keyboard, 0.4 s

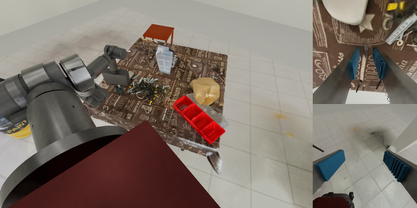R 660 655 -56, 59 68 43, 59 0 -81, 74. L -231 719 654, 1 100 0, 98 -1 -20, 25. Base. Head 52 53. Camera 747, 0 79 61, 100 0 0

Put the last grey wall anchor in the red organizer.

L> f15 s1 x25 B 0 0 0.1
